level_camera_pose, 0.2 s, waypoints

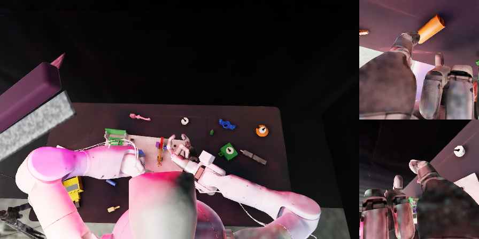R -8 981 359, -11 -4 99, 96 26 12, 27, tips -51 -71 199, -47 -105 199, -28 -74 101, -8 -76 93, 11 -84 84. L -136 1139 162, 0 100 1, 88 0 -48, 44, tips -51 69 197, -51 125 197, -28 79 96, -7 80 91, 12 87 82. Camera 1201, 0 91 41, 100 0 0
R498745340489496599596526512027t500500500i500500500m500500500r500500500l500500500 L466785291500600501588500452044t500500500i500500500m500500500r500500500l500500500

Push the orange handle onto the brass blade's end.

R498745340489496599596526512030 L466788290500600501588500452044t500499500
